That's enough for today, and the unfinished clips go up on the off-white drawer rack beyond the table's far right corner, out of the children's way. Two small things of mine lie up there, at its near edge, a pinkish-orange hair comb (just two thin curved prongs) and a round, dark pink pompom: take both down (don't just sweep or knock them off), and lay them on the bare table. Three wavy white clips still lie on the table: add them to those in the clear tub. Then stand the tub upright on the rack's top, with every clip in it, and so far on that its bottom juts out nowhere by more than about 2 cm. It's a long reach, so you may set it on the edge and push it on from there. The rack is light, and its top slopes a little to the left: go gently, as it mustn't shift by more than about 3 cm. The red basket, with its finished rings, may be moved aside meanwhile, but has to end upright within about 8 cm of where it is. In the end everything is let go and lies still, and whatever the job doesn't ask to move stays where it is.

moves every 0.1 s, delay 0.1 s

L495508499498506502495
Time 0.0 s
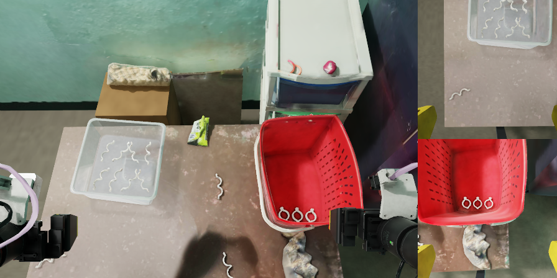C562 R577638282502588547600498500094 L429639278500588548600499501094

L490516498495513503495
L484529496491522506488
L481538495488530507491
L480544494486537507486
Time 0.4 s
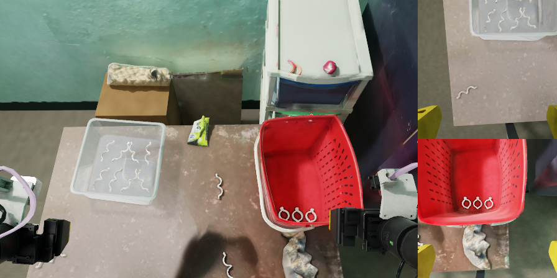C562 R577638282502588547600498500094 L423646277501591541599504489081

L479545494486540508491
L480544493487542508486
L480544492487543508491
L479543492487543508486
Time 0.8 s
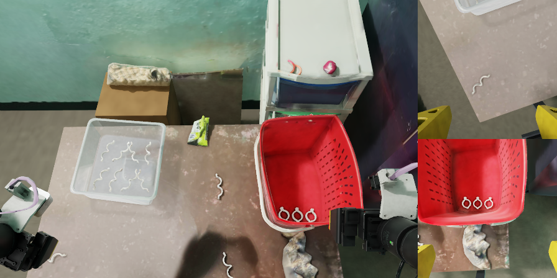C562 R577638282502588547600498500094 L416661275506597525588507454064

L476543492487543509491
L477542491486542509486
L478540491485542509491
L478544491488534508492
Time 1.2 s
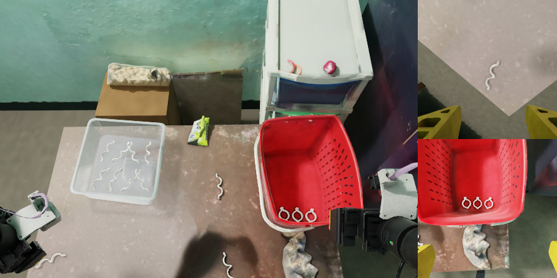C562 R577638282502588547600498500094 L408674275504599510563505423047

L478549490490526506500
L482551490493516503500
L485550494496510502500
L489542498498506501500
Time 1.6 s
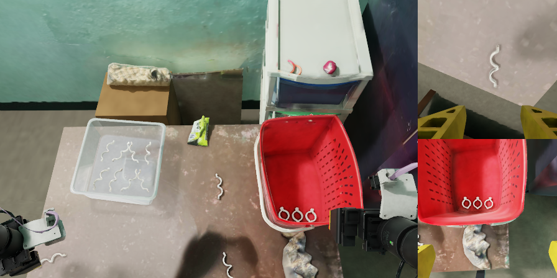C562 R577638282502588547600498500094 L403689272500600501547501412044

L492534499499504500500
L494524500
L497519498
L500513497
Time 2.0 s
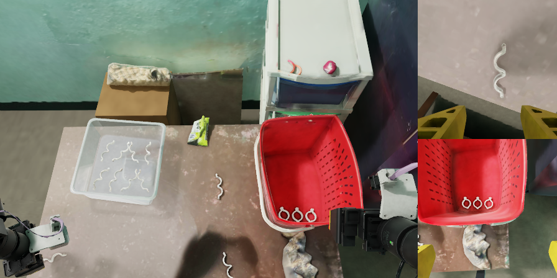C562 R577638282502588547600498500094 L401698273499600502544503410044

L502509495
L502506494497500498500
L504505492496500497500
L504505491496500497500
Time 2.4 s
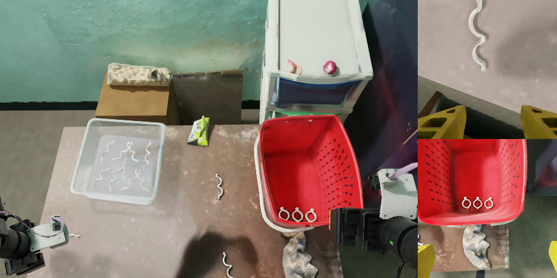C562 R577638282502588547600498500094 L400699274498600504544505410044

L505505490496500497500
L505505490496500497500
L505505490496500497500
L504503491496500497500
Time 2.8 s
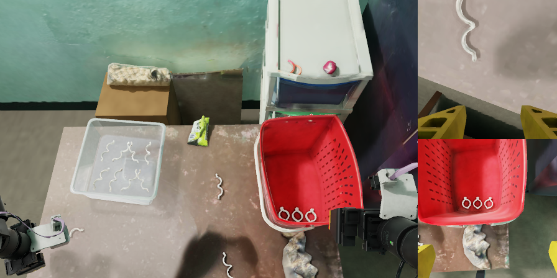C562 R577638282502588547600498500094 L400699274498600504544505410044

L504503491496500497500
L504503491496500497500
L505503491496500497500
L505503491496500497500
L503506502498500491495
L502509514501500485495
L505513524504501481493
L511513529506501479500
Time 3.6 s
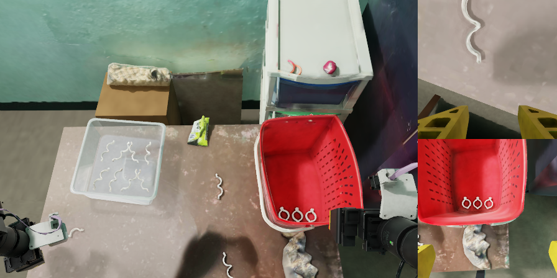C562 R577638282502588547600498500094 L398701276502600505545503411039

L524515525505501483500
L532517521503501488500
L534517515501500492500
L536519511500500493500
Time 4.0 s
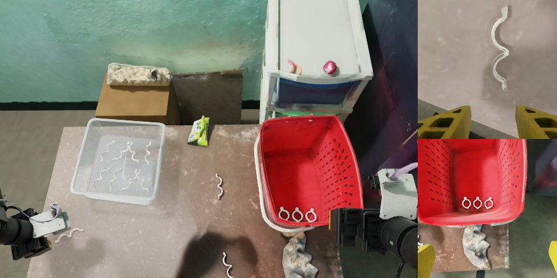C562 R577638282502588547600498500094 L403706285513599511543504410036

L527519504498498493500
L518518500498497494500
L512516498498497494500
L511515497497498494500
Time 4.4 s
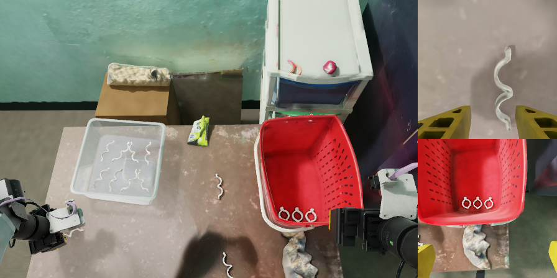C562 R577638282502588547600498500094 L407711287514598512543505410036

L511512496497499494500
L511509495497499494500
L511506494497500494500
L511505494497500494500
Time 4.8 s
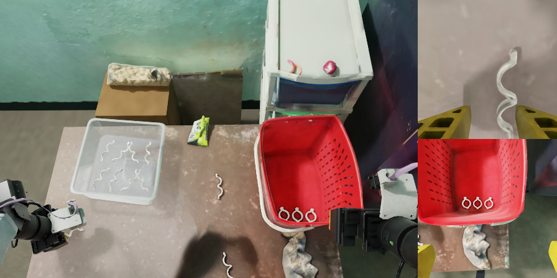C562 R577638282502588547600498500094 L407713288514598512544505410036

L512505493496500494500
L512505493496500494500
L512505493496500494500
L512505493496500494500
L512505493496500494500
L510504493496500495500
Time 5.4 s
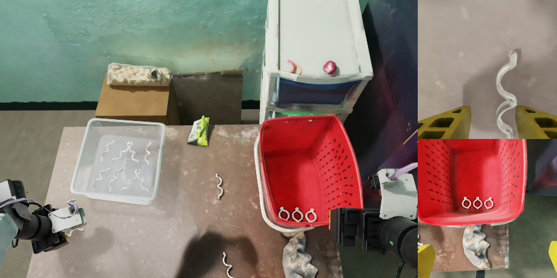C562 R577638282502588547600498500094 L408713288515598512544504410036

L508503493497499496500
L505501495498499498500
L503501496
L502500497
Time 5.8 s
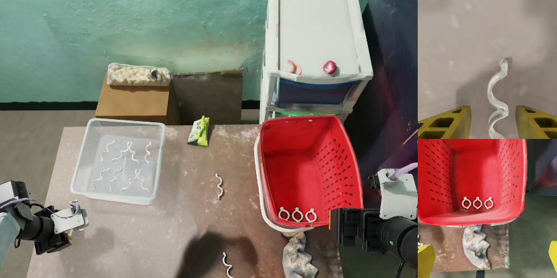C562 R577638282502588547600498500094 L409714287518598511544502410036

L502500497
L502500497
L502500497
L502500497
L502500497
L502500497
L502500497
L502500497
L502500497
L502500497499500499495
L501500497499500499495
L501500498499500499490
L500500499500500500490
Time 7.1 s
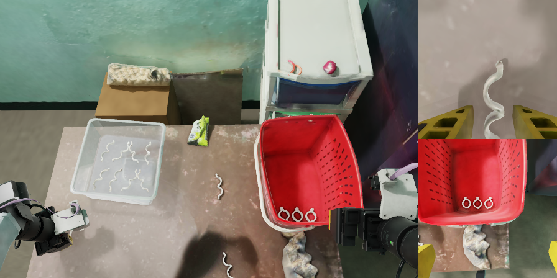C562 R577638282502588547600498500094 L410714287519598510545500410028

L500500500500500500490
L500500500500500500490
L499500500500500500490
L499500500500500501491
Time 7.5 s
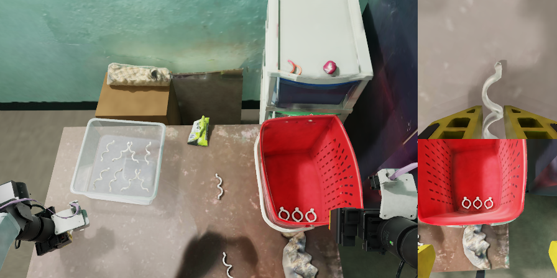C562 R577638282502588547600498500094 L410714286519598510545500411013

L499500500500500501493
L499500500500500501494
L499500500500500501495
L499500500500500501495
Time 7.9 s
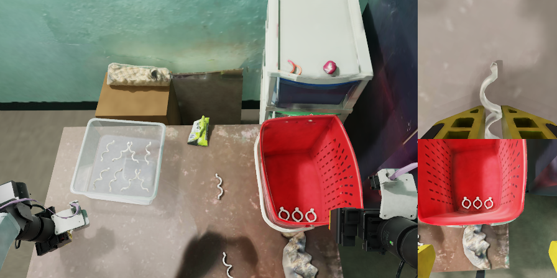C562 R577638282502588547600498500094 L410714286519598510545500411012

L499500500500501501505
hold
hold
hold
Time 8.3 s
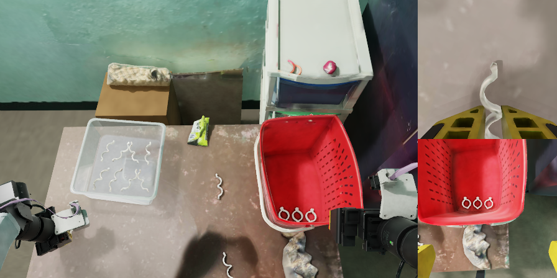C562 R577638282502588547600498500094 L410714286519598510545500411012

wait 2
L499489500
L499478500
L499456500
L496435504
L496419510504500502500
L501415510503500502500
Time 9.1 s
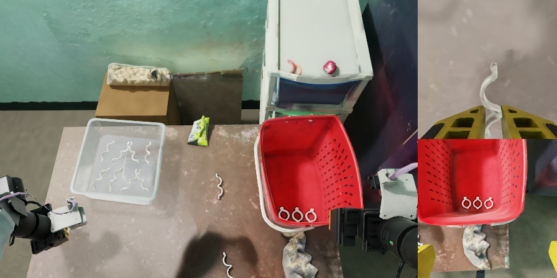C562 R577638282502588547600498500094 L410701288519598509544500410012

L515429519501496499500
L527443528501492497500
L536464540501488495500
L538482549501485493500
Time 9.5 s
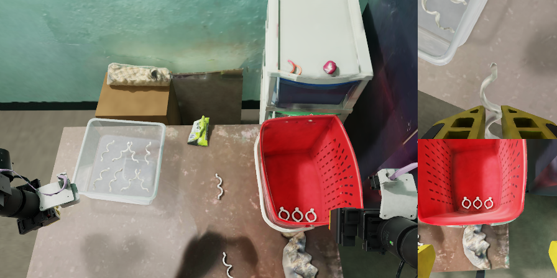C562 R577638282502588547600498500094 L416680298517597515545506411012

L538496556501483492500
L537498561503481493500
L537495565506481494500
L537492568508481494500
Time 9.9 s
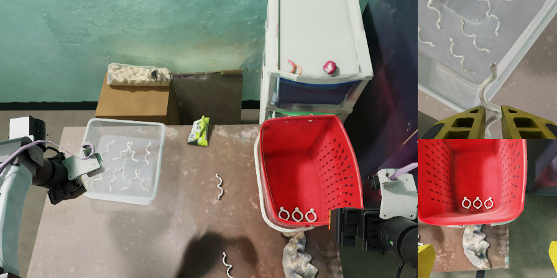C562 R577638282502588547600498500094 L429681315520597516555502417012

L534502568508481494500
L532514566507482494500
L523536551503485495500
L515550540501489496500
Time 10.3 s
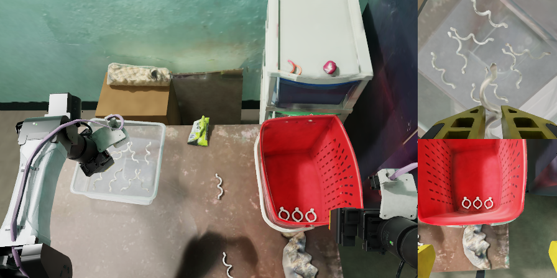C562 R577638282502588547600498500094 L441687332521595521565502424012

L505551529500493498500
L501549524501495499500
L498537519503496499500
L498527517504497499500
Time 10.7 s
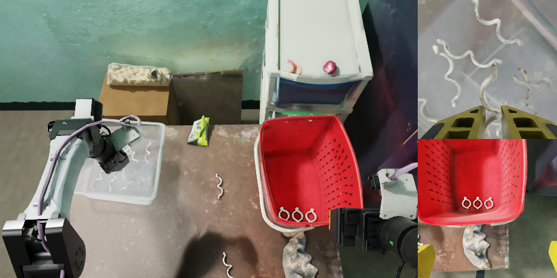C562 R577638282502588547600498500094 L443704336522596516569497428012

L498518517505498500500
L499515518506498500500
L499512514505498500524
L499508511504498500524
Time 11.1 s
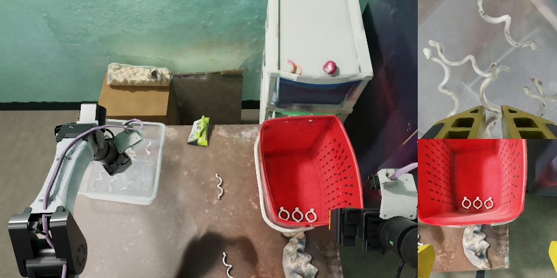C562 R577638282502588547600498500094 L444708337522596518569498428020

L497505511504498500516
L497503511504499500500
L497503510503499500500
L497502510503499500500
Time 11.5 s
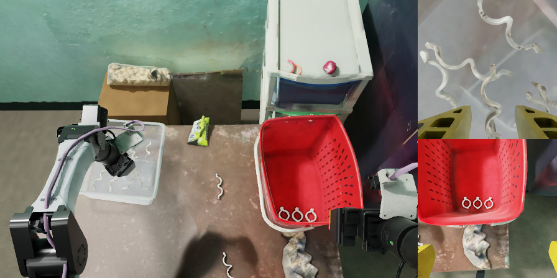C562 R577638282502588547600498500094 L444709337522596519569498428035

L497502510503499500500
L497502509503499500500
L497502510503499500500
L497502510503499500500
L497501510503499500500
L497501510503499500500
L497501510503499500500
L497501510503499500500
L497501510503499500500
L497500510503499500500
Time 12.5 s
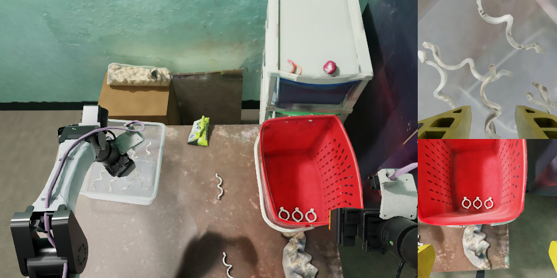C562 R577638282502588547600498500094 L444710338522596518569497428035

L497497509504499500500
L498495507503499500500
L498496505
L498496503
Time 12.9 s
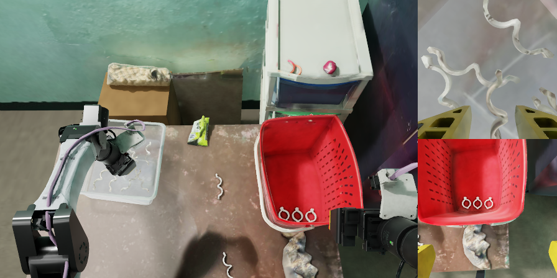C562 R577638282502588547600498500094 L444710339522596519570499428035

L498496503
L498496503
L498497503
L498496503
L498496503
L498496503
L498497503
L498497503
L498496503
L500483502503499500500
L502470500503499500500
L504448497505499500500
L505428495506499500500
L513415488508500500500
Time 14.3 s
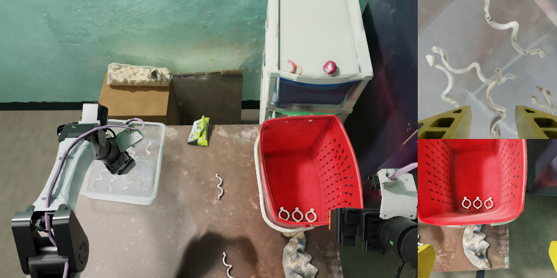C562 R577638282502588547600498500094 L444706339522596519570498429035

L520408481510500500500
L531424465504490500500
L538442454498479501500
L543469446493472501500
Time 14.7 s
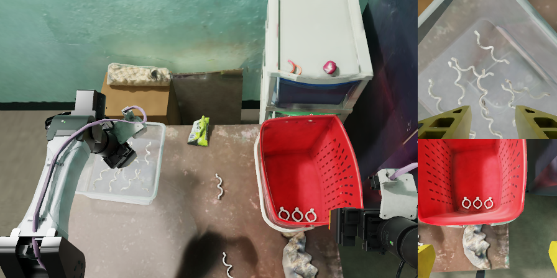C562 R577638282502588547600498500094 L453682333521594528574503433035

L543487444491468501500
L540494445491466502500
L538492450494464502500
L537489453496464502505
